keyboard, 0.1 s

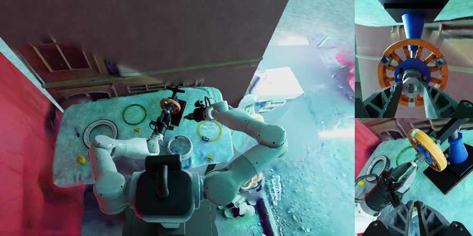R 54 1091 632, -71 66 25, 67 51 54, 7. L -62 1155 702, 29 -1 96, -96 0 29, 25. Camera 1320, 0 86 50, 100 0 0

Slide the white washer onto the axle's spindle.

R> x7 L> w1 x13
